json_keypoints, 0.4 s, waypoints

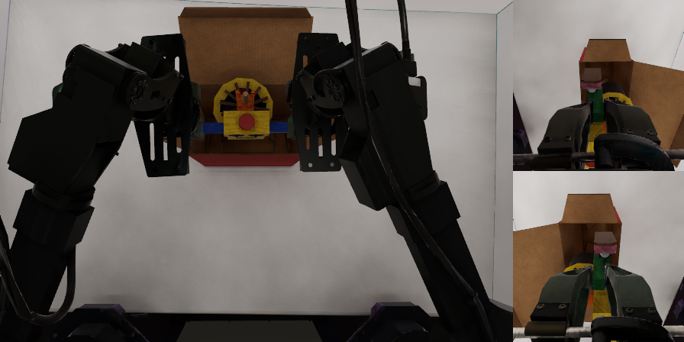R 402 -69 360, 5 10 -99, -100 0 -5, 12. L 401 73 361, 6 -14 -99, 100 1 6, 12. Camera 298 -4 854, 7 -1 -100, -1 -100 1
{"right": {"points": [396.0, -81.2, 478.9, 418.1, -68.7, 360.5, 386.5, -68.7, 358.8]}, "left": {"points": [393.8, 89.3, 479.6, 416.9, 73.2, 361.9, 385.0, 72.9, 360.0]}}

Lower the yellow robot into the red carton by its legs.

{"right": {"points": [398.1, -86.1, 443.1, 411.5, -74.7, 324.0, 391.5, -74.5, 323.4]}, "left": {"points": [393.8, 89.0, 449.1, 410.0, 71.6, 331.1, 390.0, 71.6, 330.1]}}
